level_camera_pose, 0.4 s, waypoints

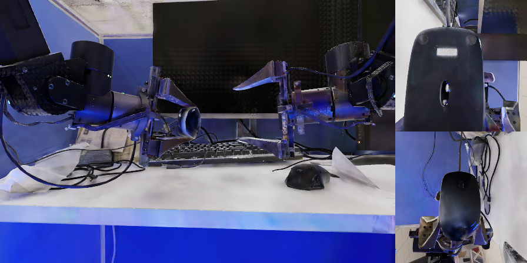R 82 -15 460, -92 10 38, 9 100 -4, 87. L -16 2 463, 84 14 52, 11 -99 8, 58. Camera 120, 0 4 100, 100 -1 0
R521496365408510538509600496087 L496500366584514552511401508058

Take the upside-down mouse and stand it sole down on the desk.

R516495367409504541503600497088 L496496367584505554504400503040
